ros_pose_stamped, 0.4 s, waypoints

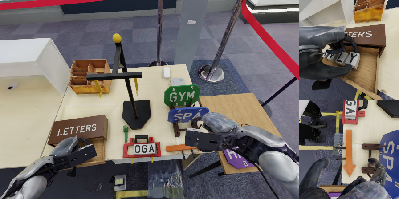R 395 -198 170, 0 32 -95, 100 6 2, 76, tips 72 60 133, 64 161 132, 38 110 68, 21 117 74, -1 120 70. L 390 252 43, 4 -37 -93, -98 -18 3, 33, tips 54 -107 132, 45 -158 139, 17 -115 74, -1 -124 83, -22 -128 77. Camera 227 -36 638, 58 0 -82, -4 -100 -3
right_pose: {position: {x: 0.3954, y: -0.1979, z: 0.1704}, orientation: {x: -0.675, y: -0.720, z: -0.117, w: 0.111}}
right_gripper: {position: 0.0763}
right_thumb: {thumb_x: 0.0719, thumb_y: 0.0595, thumb_z: 0.1326}
right_index: {index_x: 0.0642, index_y: 0.1614, index_z: 0.1319}
right_middle: {middle_x: 0.0376, middle_y: 0.1102, middle_z: 0.0680}
right_ring: {ring_x: 0.0206, ring_y: 0.1166, ring_z: 0.0740}
right_little: {little_x: -0.0009, little_y: 0.1199, little_z: 0.0697}
left_pose: {position: {x: 0.3895, y: 0.2522, z: 0.0430}, orientation: {x: 0.756, y: -0.626, z: 0.136, w: 0.135}}
left_gripper: {position: 0.0334}
left_thumb: {thumb_x: 0.0541, thumb_y: -0.1068, thumb_z: 0.1320}
left_index: {index_x: 0.0452, index_y: -0.1583, index_z: 0.1390}
left_middle: {middle_x: 0.0169, middle_y: -0.1154, middle_z: 0.0742}
left_ring: {ring_x: -0.0008, ring_y: -0.1244, ring_z: 0.0835}
left_little: {little_x: -0.0223, little_y: -0.1279, little_z: 0.0772}

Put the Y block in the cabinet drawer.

right_pose: {position: {x: 0.3954, y: -0.1978, z: 0.1704}, orientation: {x: -0.675, y: -0.720, z: -0.117, w: 0.112}}
right_gripper: {position: 0.0782}
right_thumb: {thumb_x: 0.0719, thumb_y: 0.0596, thumb_z: 0.1326}
right_index: {index_x: 0.0643, index_y: 0.1618, index_z: 0.1319}
left_pose: {position: {x: 0.3908, y: 0.2499, z: 0.0432}, orientation: {x: 0.753, y: -0.630, z: 0.138, w: 0.135}}
left_gripper: {position: 0.0477}
left_thumb: {thumb_x: 0.0544, thumb_y: -0.0915, thumb_z: 0.1371}
left_index: {index_x: 0.0447, index_y: -0.1560, index_z: 0.1387}
